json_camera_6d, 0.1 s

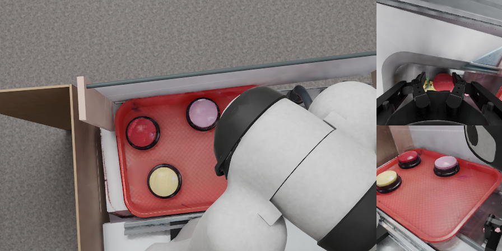R 345 78 1072, -14 1 99, -95 26 -14, 60. Camera 1112, -1 -9 -100
{"arm": {"position": [0.345, 0.078, 1.072], "rotation": [0.260, 0.965, 0.032, -0.955, 0.262, -0.141], "gripper": 0.060}}

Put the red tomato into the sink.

{"arm": {"position": [0.343, 0.078, 1.070], "rotation": [0.260, 0.965, 0.036, -0.954, 0.262, -0.143], "gripper": 0.060}}
